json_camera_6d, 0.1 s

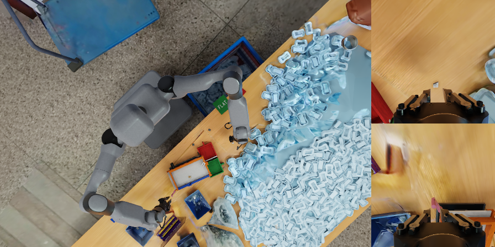R -100 478 1908, 30 -18 94, -43 -90 -4, 17. L 319 118 1965, 1 23 97, 100 -4 0, 23. Camera 2011, 1 4 -100
{"right": {"position": [-0.100, 0.478, 1.908], "rotation": [-0.849, 0.395, 0.350, -0.434, -0.900, -0.036], "gripper": 0.017}, "left": {"position": [0.319, 0.118, 1.965], "rotation": [-0.043, -0.973, 0.228, 0.999, -0.044, 0.000], "gripper": 0.023}}

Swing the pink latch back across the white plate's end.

{"right": {"position": [-0.094, 0.477, 1.929], "rotation": [-0.838, 0.419, 0.350, -0.458, -0.888, -0.035], "gripper": 0.018}, "left": {"position": [0.319, 0.118, 1.965], "rotation": [-0.043, -0.973, 0.227, 0.999, -0.044, -0.001], "gripper": 0.024}}
